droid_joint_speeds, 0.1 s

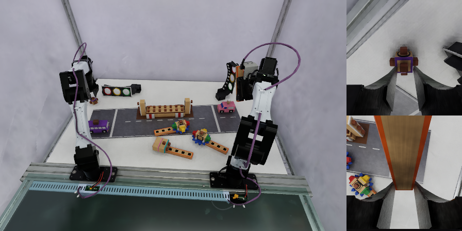R joints -20 63 66 -47 -27 -23, 291 -341 239, 76 21 -62, 26 -96 -1, 31. L joints 17 137 122 -54 -13 -31, 496 478 53, 27 31 -91, 77 -64 1, 28. Camera -459 -83 819, 72 5 -69, 6 -100 -1

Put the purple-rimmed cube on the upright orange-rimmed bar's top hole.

[0.00, 0.00, 0.00, 0.00, 0.00, 0.00, 1.00, 0.00, 0.00, 0.01, -0.01, 0.00, 0.00, 0.69]
